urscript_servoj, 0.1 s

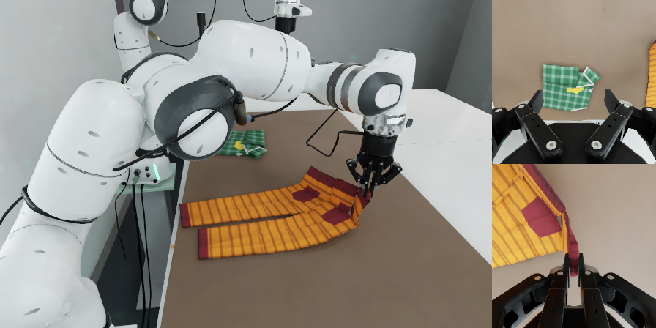R joints 10 33 14 -75 -11 105 -50, 661 -157 135, -2 -6 -100, 97 -24 -1, 12. L joints -1 -5 -2 -95 -1 89 0, 526 411 342, -4 -1 -100, 1 -100 1, 88. Camera 297 -800 595, 7 87 -49, 100 -8 0
servoj([0.1815, 0.5724, 0.2438, -1.3167, -0.1974, 1.8392, -0.8662]) # right
rq_move(221) # right
servoj([-0.0211, -0.0825, -0.0336, -1.6543, -0.0140, 1.5513, 0.0010]) # left
rq_move(0) # left

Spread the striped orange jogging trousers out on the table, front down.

servoj([0.1425, 0.6468, 0.2296, -1.2421, -0.1693, 1.8776, -0.8485]) # right
rq_move(255) # right
